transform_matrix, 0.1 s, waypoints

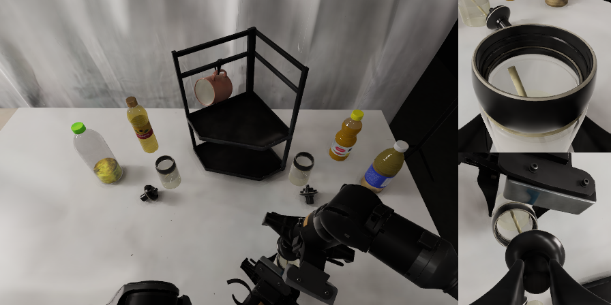R 184 -106 188, 15 15 -98, 32 93 19, 22. L 178 -110 41, 72 -56 -41, -62 -79 -1, 62. Camera 2 1 717, 62 5 -79, 5 -100 -3
right matrix: -0.935 0.321 0.152 0.184 0.343 0.928 0.149 -0.106 -0.093 0.191 -0.977 0.188; gripper: 0.022
left matrix: 0.318 -0.616 0.721 0.178 -0.257 -0.788 -0.560 -0.110 0.913 -0.007 -0.409 0.041; gripper: 0.062

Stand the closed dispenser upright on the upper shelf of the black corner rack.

right matrix: -0.944 0.316 0.097 0.178 0.325 0.939 0.108 -0.112 -0.057 0.133 -0.989 0.174; gripper: 0.018
left matrix: 0.323 -0.624 0.711 0.175 -0.265 -0.781 -0.565 -0.111 0.908 -0.006 -0.418 0.039; gripper: 0.022
